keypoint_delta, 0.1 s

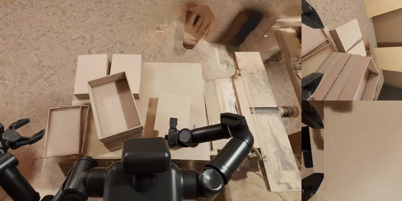R 112 1266 236, 0 100 0, 99 0 -15, 103. L -576 914 277, 43 57 70, 86 -2 -51, 103. Camera 1341, -1 91 41, 100 1 0

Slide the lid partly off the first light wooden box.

R501501513498500501498501501
